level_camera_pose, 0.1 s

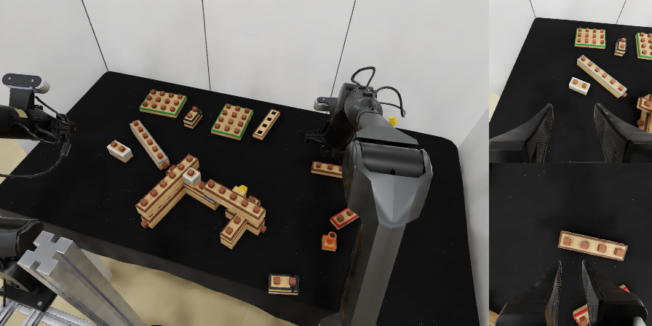R 214 632 558, -2 97 23, 100 2 0, 23. L -399 511 520, 10 74 66, 99 0 -14, 48. Camera 736, 0 77 63, 100 0 0
R553658390498597523600502500023 L400628380510574566599500486048

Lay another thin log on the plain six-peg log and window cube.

R563658389502597525599501490023
